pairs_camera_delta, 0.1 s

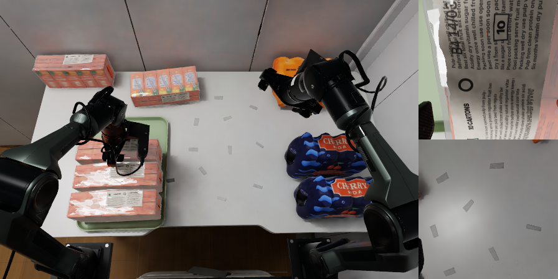R 184 -113 709, -13 -2 99, 85 52 12, 100. L -272 23 808, -21 41 89, 3 91 -41, 82. Camera 862, 2 -40 -92

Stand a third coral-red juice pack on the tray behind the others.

R: position x=+0 y=+0 z=+0 grip=-1 | L: position x=+2 y=-7 z=-22 rotation rx=-2.0 ry=-0.2 rz=+0.9 grip=+1
